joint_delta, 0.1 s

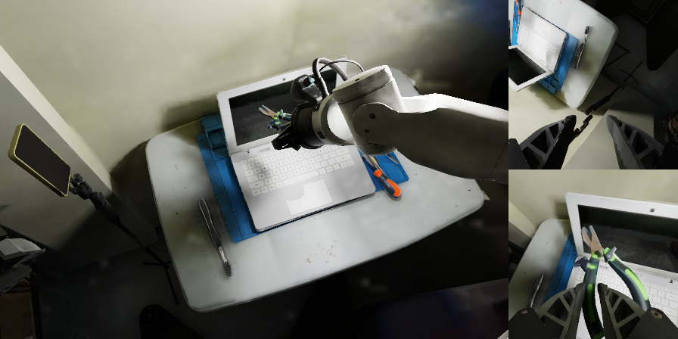R joints -14 -24 6 -117 121 40 -42, 449 -157 228, 47 27 -84, 32 -94 -13, 16. L joints -36 16 14 -133 -11 -28 -83, 300 268 352, 32 -33 -89, -46 77 -45, 34. Camera 116 6 860, 40 -12 -91, -28 -96 0

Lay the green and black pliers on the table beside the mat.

R497452481538512482493484 L500500500500500500500501
